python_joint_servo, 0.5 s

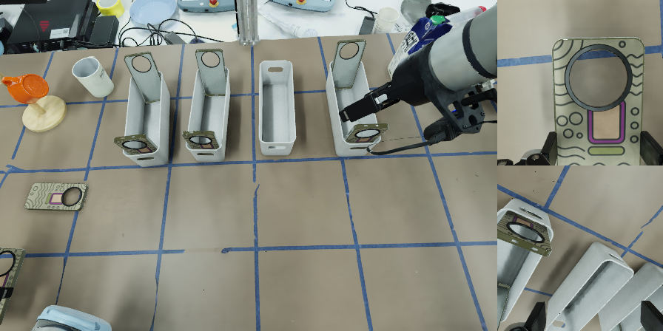R joints 82 -94 112 -123 -67 145, 533 -208 259, 27 35 -90, -52 84 16, 87. L joints -20 -74 -146 -52 87 74, 230 579 65, 3 -3 -100, -7 -100 3, 76. Camera 224 -14 693, 42 4 -91, -2 -100 -5
right.servo_j([1.435, -1.634, 1.950, -2.154, -1.177, 2.526])
right.gripper.move(0.087)
left.servo_j([-0.356, -1.292, -2.544, -0.899, 1.516, 1.291])
left.gripper.move(0.076)

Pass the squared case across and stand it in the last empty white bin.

right.servo_j([1.387, -1.671, 2.003, -2.098, -0.909, 2.124])
right.gripper.move(0.088)
left.servo_j([-0.660, -1.058, -2.514, -1.272, 1.233, 1.419])
left.gripper.move(0.036)
